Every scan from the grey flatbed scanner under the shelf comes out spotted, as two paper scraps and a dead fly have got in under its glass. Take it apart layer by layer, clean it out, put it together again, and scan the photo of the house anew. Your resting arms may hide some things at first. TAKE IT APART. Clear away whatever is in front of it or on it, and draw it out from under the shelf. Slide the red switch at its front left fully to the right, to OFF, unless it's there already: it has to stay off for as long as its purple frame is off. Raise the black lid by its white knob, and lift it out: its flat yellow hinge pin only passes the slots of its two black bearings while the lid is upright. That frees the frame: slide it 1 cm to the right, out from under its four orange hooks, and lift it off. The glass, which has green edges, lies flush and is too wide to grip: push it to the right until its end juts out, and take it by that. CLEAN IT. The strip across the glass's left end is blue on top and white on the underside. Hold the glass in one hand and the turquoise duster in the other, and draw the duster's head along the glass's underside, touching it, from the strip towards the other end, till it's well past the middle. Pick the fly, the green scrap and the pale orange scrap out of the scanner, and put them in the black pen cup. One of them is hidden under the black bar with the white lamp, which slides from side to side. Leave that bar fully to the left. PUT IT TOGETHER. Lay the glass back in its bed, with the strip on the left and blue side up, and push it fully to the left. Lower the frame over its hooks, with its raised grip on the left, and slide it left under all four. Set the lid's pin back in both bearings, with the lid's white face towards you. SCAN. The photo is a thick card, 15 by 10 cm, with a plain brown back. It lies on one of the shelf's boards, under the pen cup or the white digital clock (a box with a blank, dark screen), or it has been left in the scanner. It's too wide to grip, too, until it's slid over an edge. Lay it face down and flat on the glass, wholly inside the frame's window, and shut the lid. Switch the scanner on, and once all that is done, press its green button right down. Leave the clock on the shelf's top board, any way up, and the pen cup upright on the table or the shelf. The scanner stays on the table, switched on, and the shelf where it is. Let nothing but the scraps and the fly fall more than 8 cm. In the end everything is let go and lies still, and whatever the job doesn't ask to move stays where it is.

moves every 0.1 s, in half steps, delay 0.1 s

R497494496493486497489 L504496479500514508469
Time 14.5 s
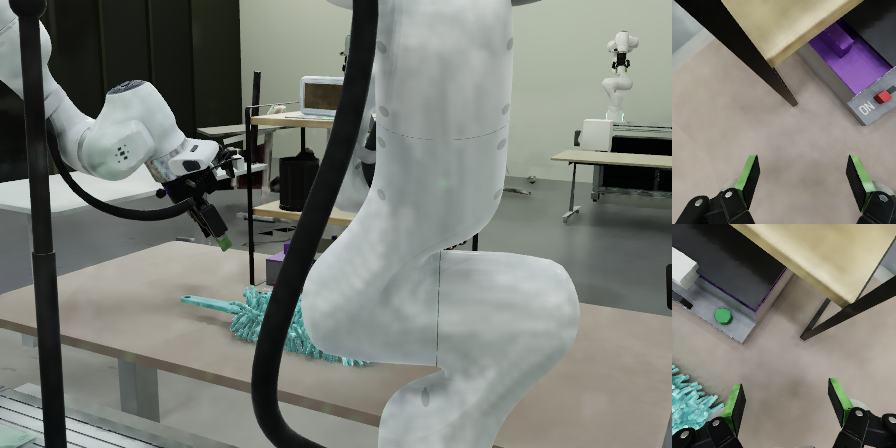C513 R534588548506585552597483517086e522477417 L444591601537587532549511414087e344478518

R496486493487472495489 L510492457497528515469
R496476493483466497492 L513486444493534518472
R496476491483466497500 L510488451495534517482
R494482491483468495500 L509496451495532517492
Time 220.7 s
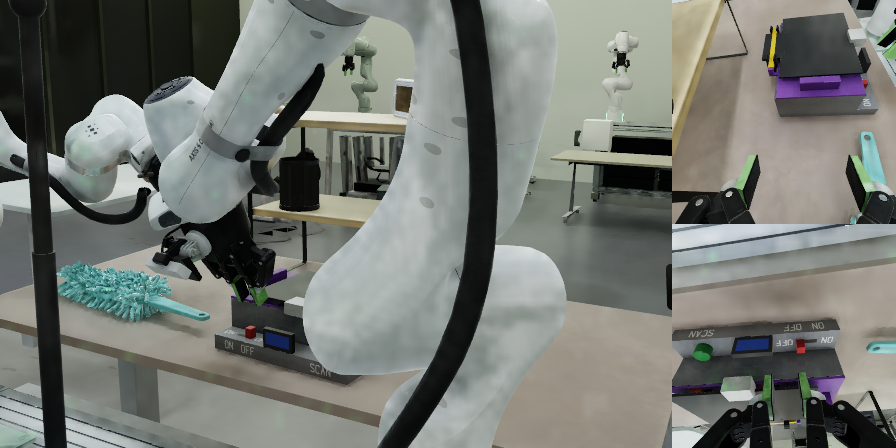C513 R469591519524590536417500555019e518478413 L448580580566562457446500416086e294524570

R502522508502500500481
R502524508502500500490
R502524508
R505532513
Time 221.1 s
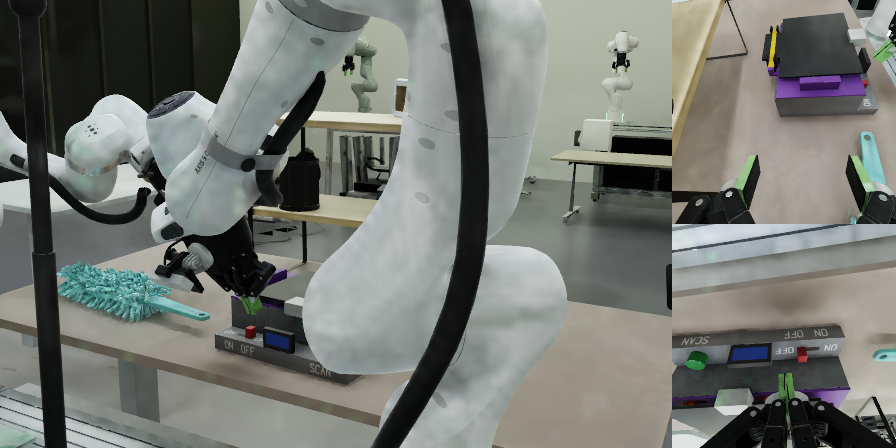C513 R470596520524590536417501555000e517478417 L448580580566562457446500416086e294524570

R505540515
R507548517
R507544517
R495524517
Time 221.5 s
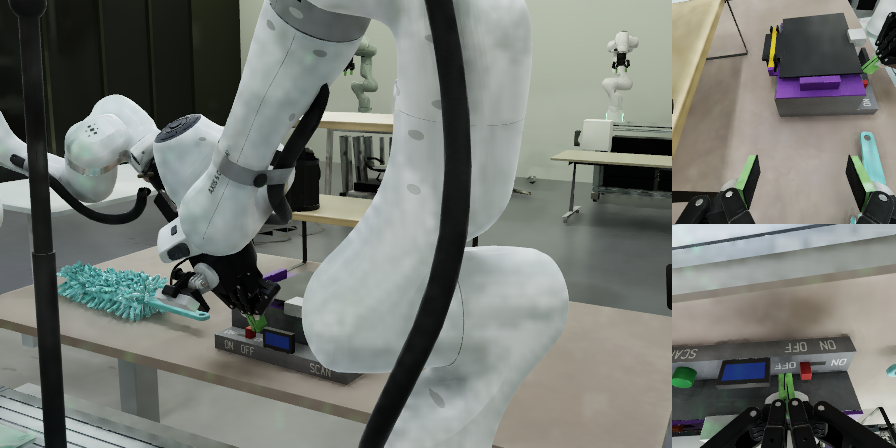C513 R471604523524590536417501555000e515478423 L448580580566562457446500416086e294524570

R483506516
R477496517
R480500514
R477502517
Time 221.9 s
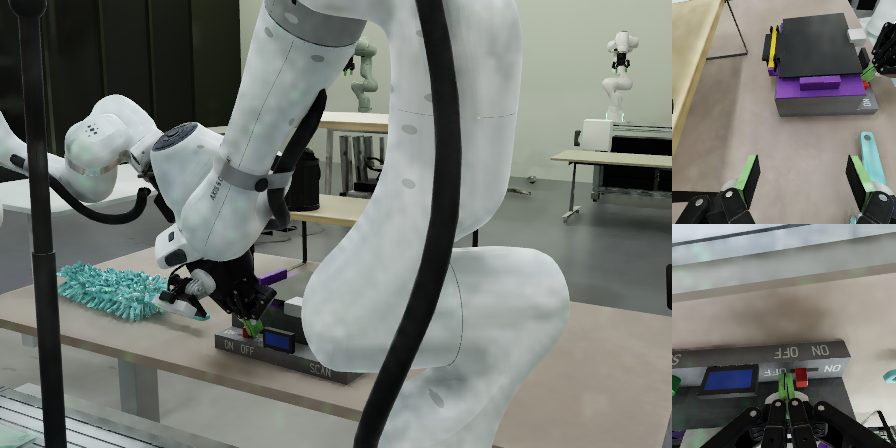C513 R468605525524590536417500555000e514478428 L448580580566562457446500416086e294524570

R477502515
R486500511
R495500505
R494466493
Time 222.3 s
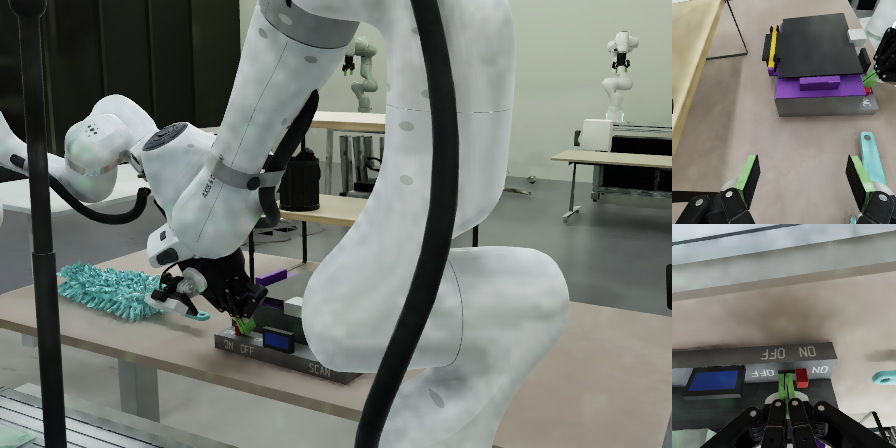C513 R466605527525590536417501556000e513479428 L448580580566562457446500416086e294524570

R492430481
R501406467
R512414459496500501500
R537450462493500506500
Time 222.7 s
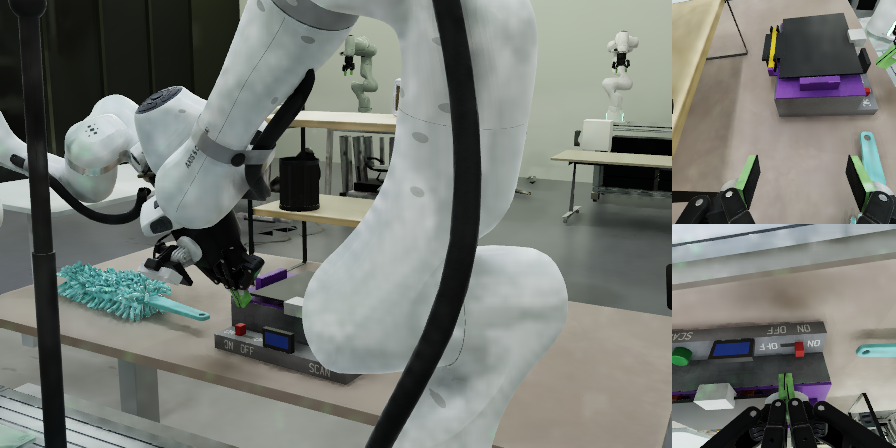C513 R466589521524590536417500555000e517478416 L448580580566562457446500416086e294524570

R554472465491500506500
R560488463491500506500
R554492465491500506500
R558494466491500506500
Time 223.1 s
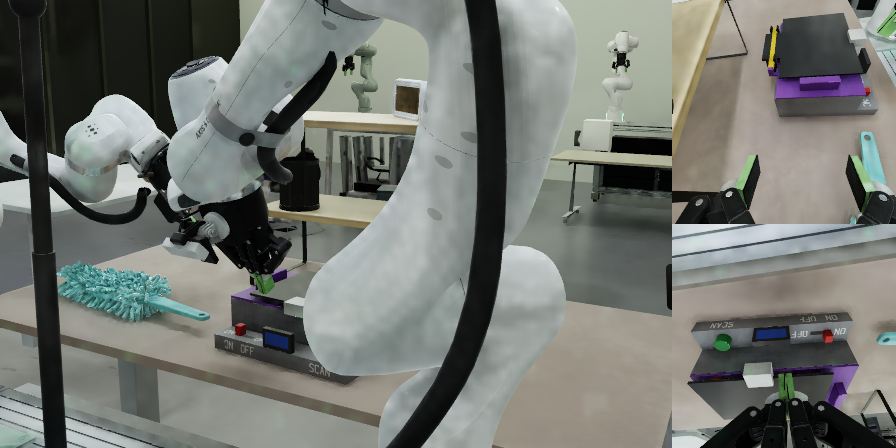C513 R477584514520593530417500556000e524479403 L448580580566562457446500416086e294524570

R564498465491500506500
R538498478495500505500
R537506480495500505500
R541516481493500504500
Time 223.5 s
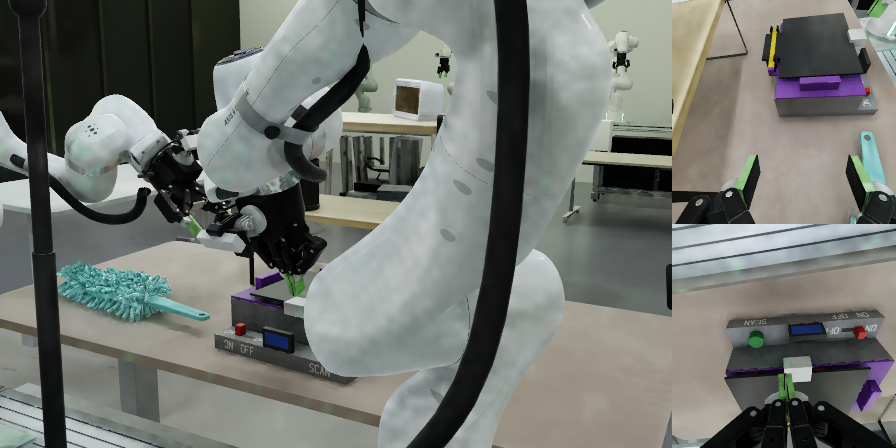C513 R487585509517595525417500556000e530482394 L448580580566562457446500416086e294524570

R553518479493498506500
R532508485
R515516495
R508524500
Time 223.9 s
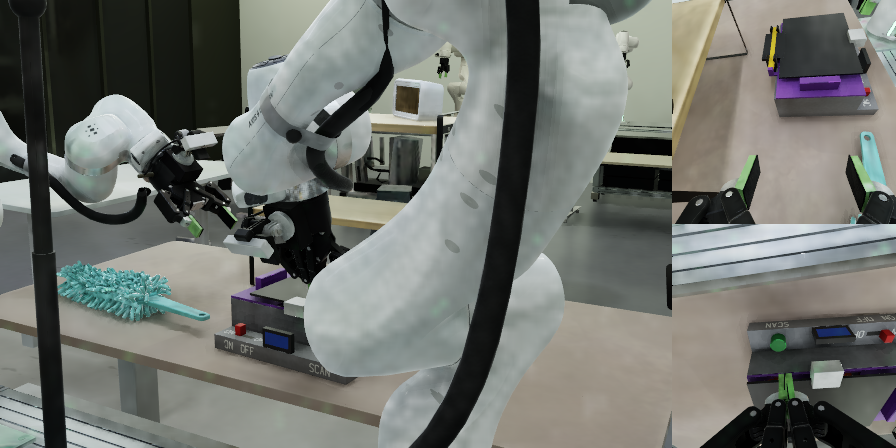C513 R494588506514597522416500555000e533483391 L448580580566562457446500416086e294524570

R511526504
R511520506
R507514505
R507514505500502500500
